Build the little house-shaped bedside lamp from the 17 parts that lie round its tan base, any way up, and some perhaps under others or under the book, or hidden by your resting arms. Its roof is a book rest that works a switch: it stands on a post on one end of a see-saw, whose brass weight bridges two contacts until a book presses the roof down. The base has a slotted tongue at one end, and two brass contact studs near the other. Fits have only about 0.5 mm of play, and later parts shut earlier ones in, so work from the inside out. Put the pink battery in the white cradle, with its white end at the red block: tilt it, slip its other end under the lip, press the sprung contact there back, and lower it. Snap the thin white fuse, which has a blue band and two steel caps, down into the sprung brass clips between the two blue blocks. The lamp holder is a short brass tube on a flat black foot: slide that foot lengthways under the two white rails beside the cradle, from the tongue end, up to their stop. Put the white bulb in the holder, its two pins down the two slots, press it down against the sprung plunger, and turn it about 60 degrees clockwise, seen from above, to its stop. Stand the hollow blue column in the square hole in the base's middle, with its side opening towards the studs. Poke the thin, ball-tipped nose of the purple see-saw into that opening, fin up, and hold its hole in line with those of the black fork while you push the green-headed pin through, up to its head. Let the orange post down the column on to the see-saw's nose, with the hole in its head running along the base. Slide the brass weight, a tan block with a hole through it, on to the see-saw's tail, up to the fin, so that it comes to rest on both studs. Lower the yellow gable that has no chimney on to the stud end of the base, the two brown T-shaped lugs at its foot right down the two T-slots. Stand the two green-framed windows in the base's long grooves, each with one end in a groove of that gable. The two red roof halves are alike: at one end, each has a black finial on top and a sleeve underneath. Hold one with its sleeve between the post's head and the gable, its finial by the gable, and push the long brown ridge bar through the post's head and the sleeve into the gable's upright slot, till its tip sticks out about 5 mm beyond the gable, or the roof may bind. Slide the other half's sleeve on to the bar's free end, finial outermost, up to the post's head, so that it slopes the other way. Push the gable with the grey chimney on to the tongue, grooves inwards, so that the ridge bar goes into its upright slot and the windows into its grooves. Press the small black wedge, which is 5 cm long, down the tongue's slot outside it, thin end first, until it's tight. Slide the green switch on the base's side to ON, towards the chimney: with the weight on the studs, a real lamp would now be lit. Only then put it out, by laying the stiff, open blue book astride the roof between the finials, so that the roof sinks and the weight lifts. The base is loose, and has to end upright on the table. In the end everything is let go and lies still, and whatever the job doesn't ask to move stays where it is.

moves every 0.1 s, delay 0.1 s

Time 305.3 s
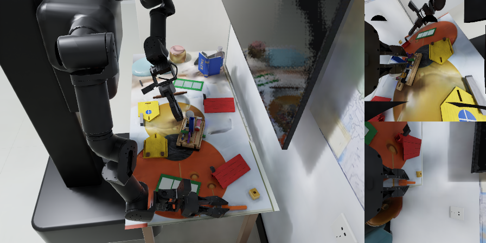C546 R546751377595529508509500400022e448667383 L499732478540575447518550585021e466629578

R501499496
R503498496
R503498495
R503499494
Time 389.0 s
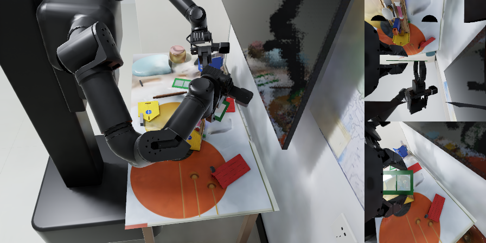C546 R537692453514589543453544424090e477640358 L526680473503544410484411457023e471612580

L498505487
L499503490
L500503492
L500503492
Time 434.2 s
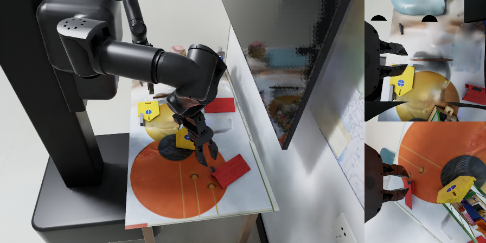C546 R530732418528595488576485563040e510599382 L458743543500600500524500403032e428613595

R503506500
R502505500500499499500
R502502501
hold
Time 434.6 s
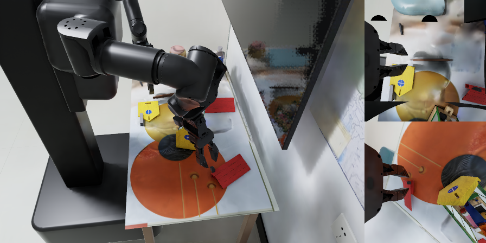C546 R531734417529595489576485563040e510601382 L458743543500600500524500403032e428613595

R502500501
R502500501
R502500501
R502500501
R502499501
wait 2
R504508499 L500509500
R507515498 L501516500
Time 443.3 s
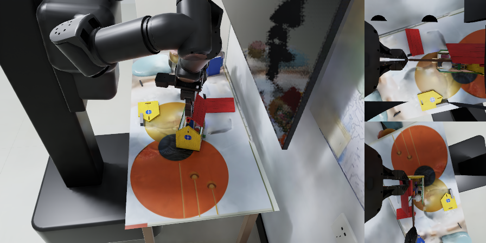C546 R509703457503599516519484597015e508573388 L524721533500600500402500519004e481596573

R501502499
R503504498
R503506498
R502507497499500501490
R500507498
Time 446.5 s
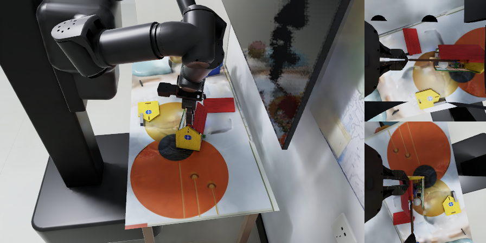C546 R510714457502599516518484597015e511581392 L522720529500600502402500519004e482596572

R500502500e500506496
hold
hold
hold
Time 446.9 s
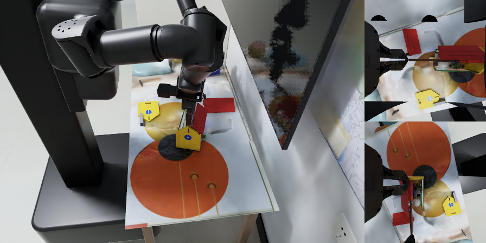C546 R510715457502599515518484597015e511582391 L522720529500600502402500519004e482596571

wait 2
L500501500
L500502500
L500502499
L501502500
L501502500
L501503500499500500496
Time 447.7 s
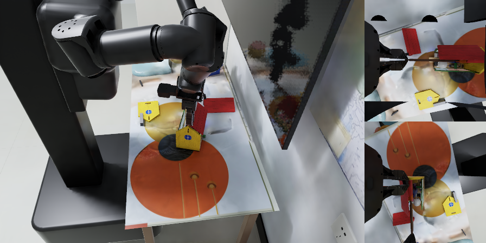C546 R510715457502599516518484597015e511582391 L522721528500600502402500519004e482596571

L500502497
L500500496
L499500495
L498500494
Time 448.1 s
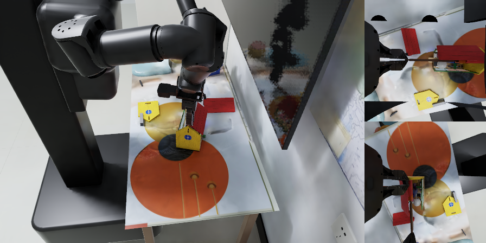C546 R510715457502599516518484597015e511582391 L522721527500600501402500519004e483597571

L498500494
L499500494
L499500495
L499500496
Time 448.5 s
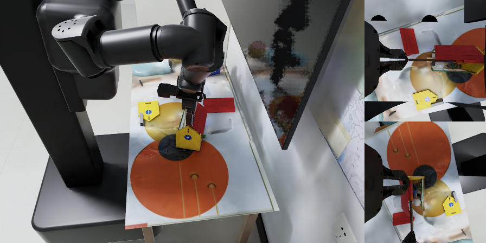C546 R510715457502599516518484597015e511582391 L522721525500600501402500519004e483597570

L499500496
L499500496
L499500496
L499500496
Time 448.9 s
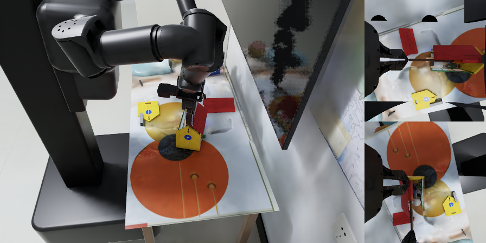C546 R510715457502599516518484597015e511582391 L522721523500600501402500519004e484597569

L499500498
hold
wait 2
L499500498
L499500496
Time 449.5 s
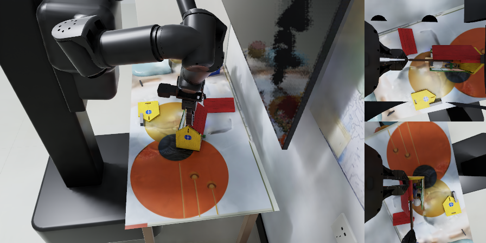C546 R510715457502599516518484597015e511582391 L521721523500600501402500519004e484597569

L499500494
L499500493
L499500493
L498500492
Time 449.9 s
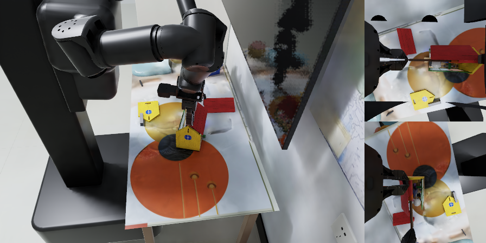C546 R510715457502599515518484597015e511582391 L521721521500600501402500519004e485598568

L498500492
L498500492
L498501492
L498501492
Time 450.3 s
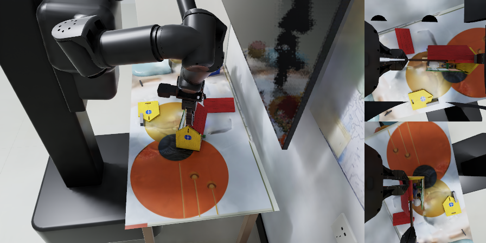C546 R510715457502599515518484597015e511582391 L520721517500600501402500519004e486598566

L499500495
L498500494
L497500492
L498500493
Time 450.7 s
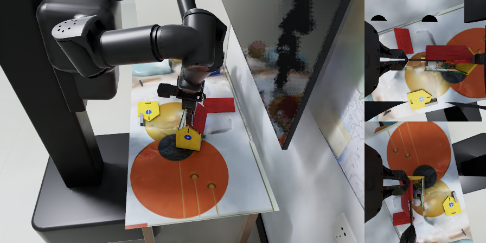C546 R510715457502599515519484597015e511582391 L520721516501600501402500519004e487598565

L498500496
L498500498
L499500498
L499500498
L499500498
L499500498
L499500498
L499500498
L499500498
L499500498
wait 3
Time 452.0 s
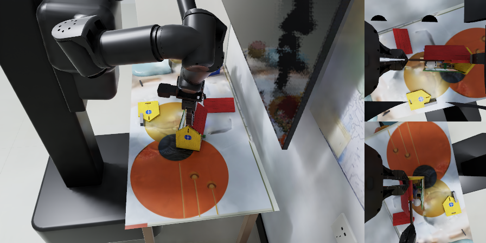C546 R510715457502599515519484597015e511582391 L520721515501600501402500519004e488599565

hold
L499500496
L498500492
L498500491500501500497
L499500493
L498500493
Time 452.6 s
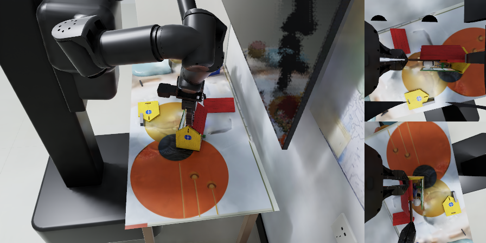C546 R510715457502599516518484597015e511582391 L519721511500600500402500520004e489599563

L498500493
L499501496
L499501497
L499501496
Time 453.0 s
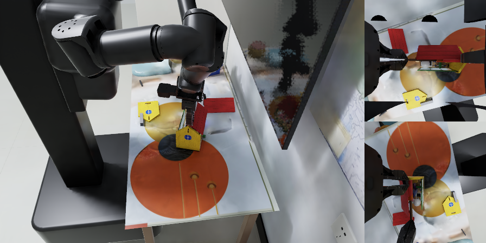C546 R510715457502599516518484597015e511582391 L519721508500600500402500520004e490600562

L499501496
L499500498
L499500499
L499501498
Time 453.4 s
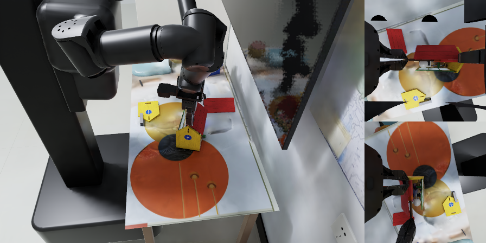C546 R510715457502599516518484597015e511582391 L518721506500600500402500520004e491600560

L499501497
hold
hold
L500500502
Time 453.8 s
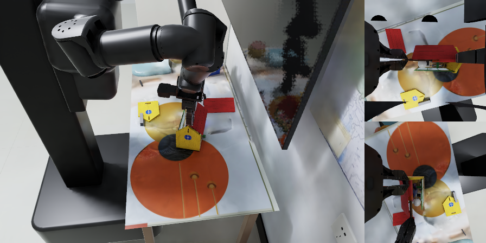C546 R510715457502599515518484597015e511582391 L518721504500600500402500520004e491601559

L500500502
L500501502
L500501502
L500500502
L500500502
L500501502
L500501502
L500500502
L500500502
L500501502
L500501501
L500500500
L500500500
L500501499
L500501499
L499501498
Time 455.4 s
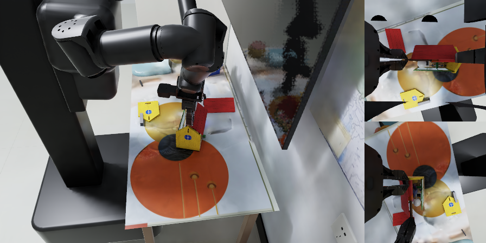C546 R510715457502599515519485597015e511582391 L518721504500600501402500520004e491601559

L499500498
L499500497
L499500497
L499500497
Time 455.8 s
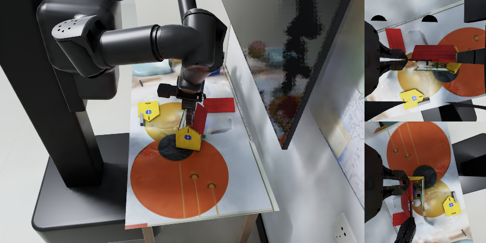C546 R510715457502599515519485597015e511582391 L518721504500600501402500520004e492601559

L499500498
L499500498
L499500498
L499500498
L499500498
hold
R499501498
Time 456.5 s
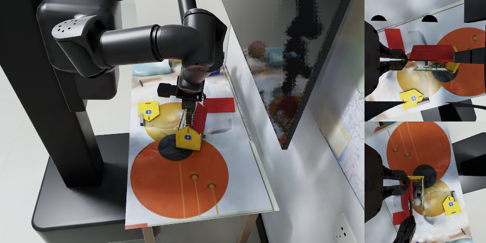C546 R510715457502599516518484597015e511582391 L517721503500600500402500520004e492601558

R500501498
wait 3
L500500499
L500500498
L500500497
L500500497
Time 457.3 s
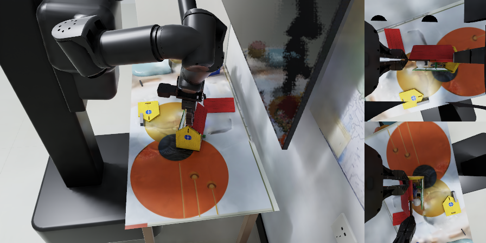C546 R510715457502599516518484597015e511582391 L517721502500600501402500520004e492601558

L500500496
L500500495
L500500496
L500500497
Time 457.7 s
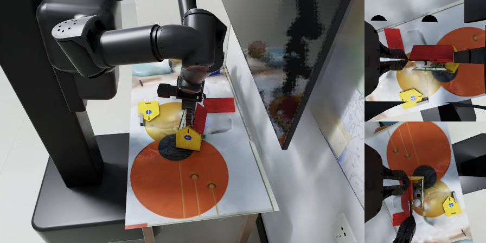C546 R510715457502599515518485597015e511582391 L517721502500600501402500520004e492601557

L500500497
L500500497
L500499497
L500499497
L500499497
L500499498
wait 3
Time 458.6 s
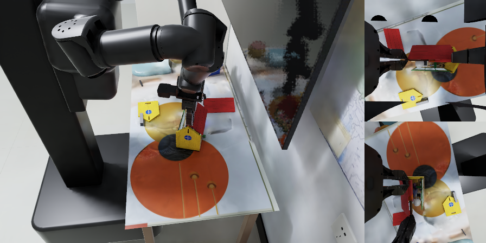C546 R510715457502599516518484597015e511582391 L517721501500600501402500520004e492601557

hold
L500500499
L500500498
L500500498
L500500497
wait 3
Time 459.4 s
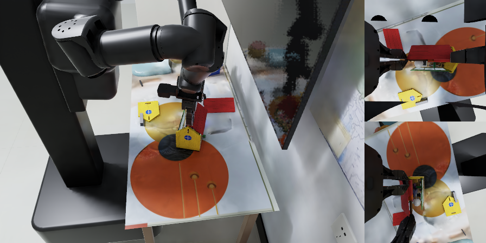C546 R510715457502599516518484597015e511582391 L517721500500600501402500520004e493602557

hold
L500500500500501500516
L500500501500501500516
L500500501500500500513
L503500504501499499506
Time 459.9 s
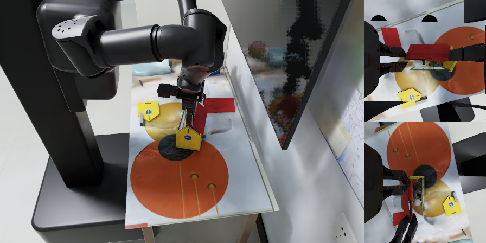C546 R510715457502599516518484597015e511582391 L516721499499600500402499521017e493602556

L504500504
L504500503
L503500503
L503500504
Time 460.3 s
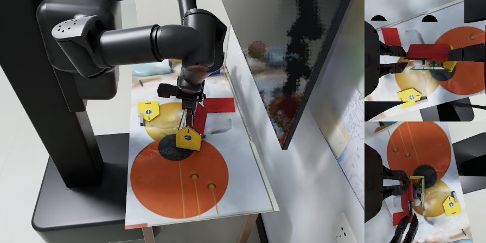C546 R510715457502599516518484597015e511582391 L516721499499600500402499521019e493601556

L503500504
L504500504
L504496504
L503491504
L504483503
L505477503
L506469503
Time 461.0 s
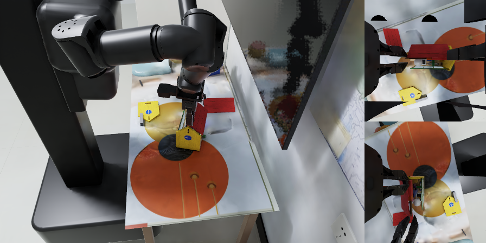C546 R510715457502599515518484597015e511582391 L515717499499600500402499521019e492599557

L505464503
L512480518497497497521
L517498532494494495521
L510506532497493497516
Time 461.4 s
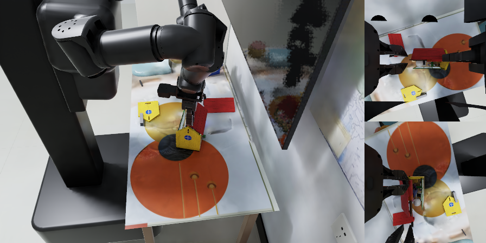C546 R510715457502599516518484597015e511582391 L518708502501600496402502519029e489593563

L509510527497494497507
L513515529495494496500
L510517533496493498500
L508518531496494498500
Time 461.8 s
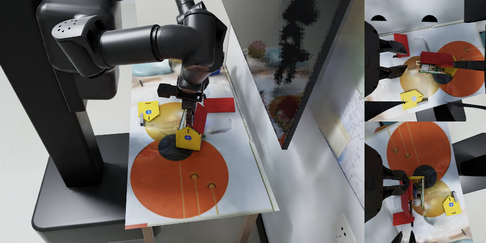C546 R510715457502599516518484597015e511582391 L521712512506599488401507511041e480596573

L511520532495494496500
L509520531497493497500
L508521530497493498500
L509520528496494497500
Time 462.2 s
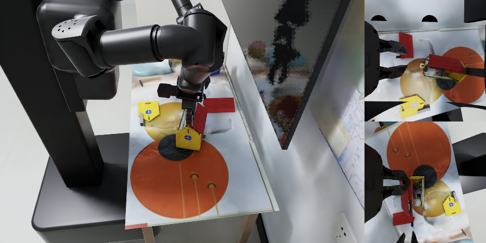C546 R510715457502599516518484597015e511582391 L525719520511598481401511503041e474600579

L507521531497494498500
L504513520499497499500
L504512517500497499500
L504513515500497499500
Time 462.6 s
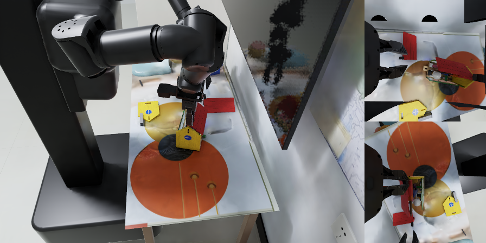C546 R510715457502599516518484597015e511582391 L527725527514596476401514498041e470605582

L504513517500497499500
L504510514
L503509513500498499500
L503508512
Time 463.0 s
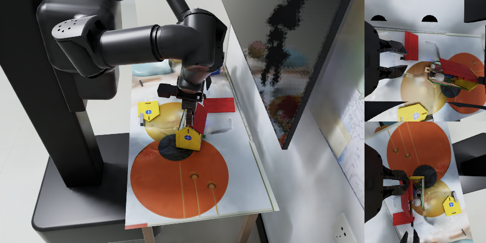C546 R510715457502599516518484597015e511582391 L528729530515596475401514495041e469607582

L503507512501498499500
L504507512501498498500
L503507511500498499500
L502505511
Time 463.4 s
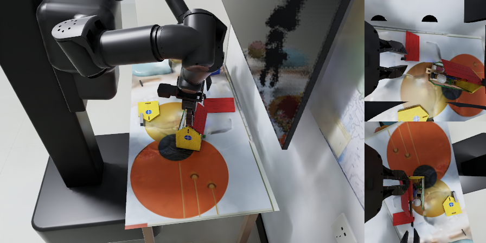C546 R510715457502599516518484597015e511582391 L528731532516595474401515494041e469608582

L502502509
L501501507
L501501507
L501501507
L501501507
L501501507
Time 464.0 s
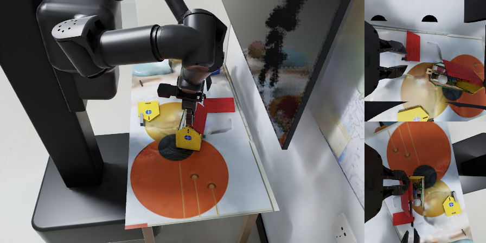C546 R510715457502599516518484597015e511582391 L529732533517595474401515493041e469609582

L501501505
L501501504
L500501503
hold
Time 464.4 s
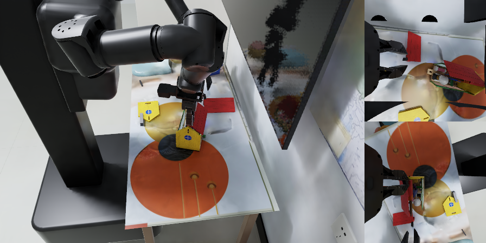C546 R510715457502599516518484597015e511582391 L529732534517595474401515493041e469609582

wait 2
L501508504
L503515505
L503512503
L503510499
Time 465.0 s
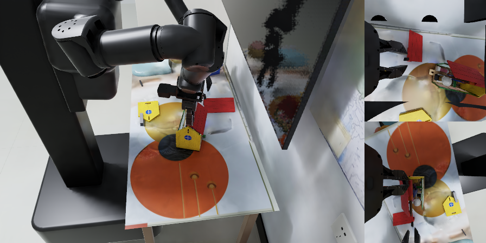C546 R510715457502599516518484597015e511582391 L529735536517595475401515492041e470611581

L504510496
L502511495
L502509496
L502507496
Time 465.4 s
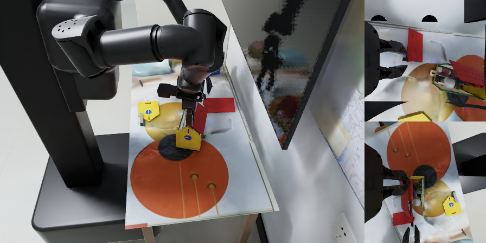C546 R510715457502599516518484597015e511582391 L530740535517595475401515493041e472613579

L503505497
L503504497
L502504497
L502504496
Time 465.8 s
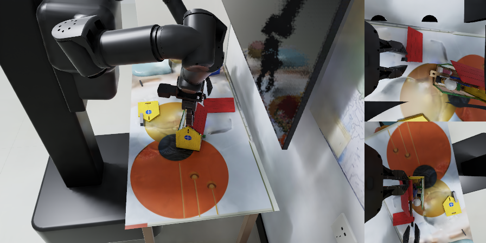C546 R510715457502599516518484597015e511582391 L531742534517595475401515493041e473615578

L502504497
L502502497
L501501498
L502500498500500499460
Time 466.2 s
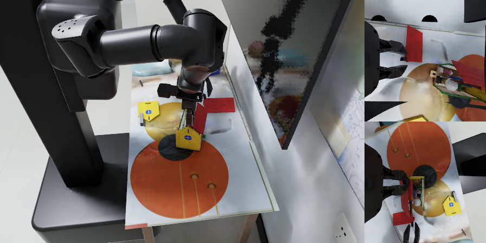C546 R510715457502599516518484597015e511582391 L531743534517595475401515493041e473616577

L502500498500500499460
L501500498500500500469
L500500498500500500486
L499500498500500500486
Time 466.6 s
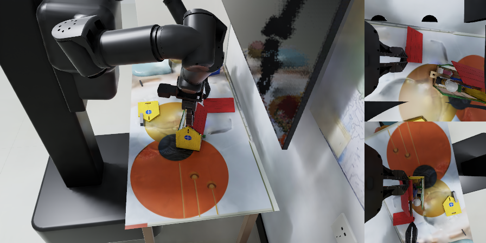C546 R510715457502599516518484597015e511582391 L531743534518595475402516492014e473616577

L499500498500500500486
L500500498
L500500498
L499500498
L499500498
L500500498
L500500498
L499500498
L499500498
L500500498
L500500498
hold
L499500498
L499500498
L500496498
L500492498
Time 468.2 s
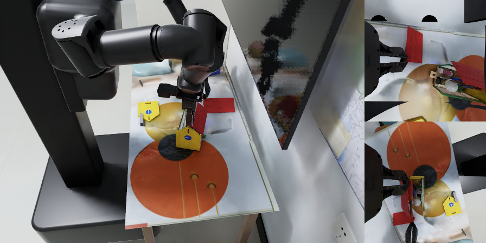C546 R510715457502599516518484597015e511582391 L531743534518595475402516492014e473616577

L501484499
L501479501
L502476500
L502475499
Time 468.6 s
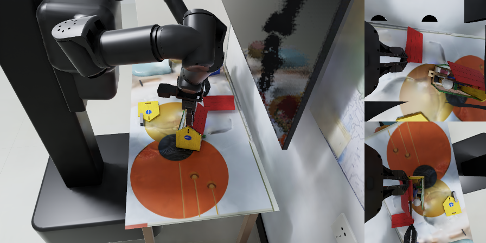C546 R510715457502599516518484597015e511582391 L531737533517595475402516492014e471612580

L499462500500505499490
L497450501501510498490
L498453499501514497490
L498462496501517497490
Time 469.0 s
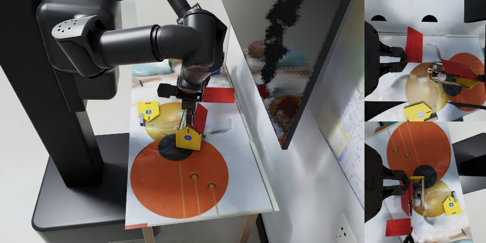C546 R510715457502599516518484597015e511582391 L529722534515595475401517502014e466604584

L496471496502518497490
L497474496502518497490
L496478495501518497490
L498481496501517497490
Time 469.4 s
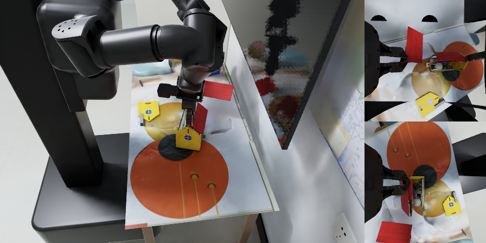C546 R510715457502599516518484597015e511582391 L527710532512596473406520529014e464598586

L496484495502518497490
L498484496502518497490
L497486495502518497490
L499487496502518497490
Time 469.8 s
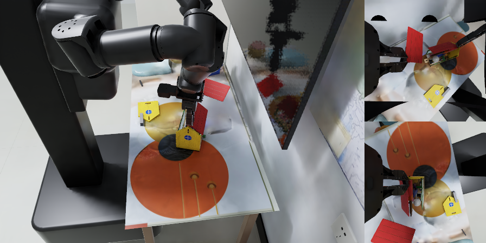C546 R510715457502599516518484597015e511582391 L525704530508596473418522553014e464595586

L497489495502518497490
L499490496502518497490
L498491495502518497490
L499491495503518497490
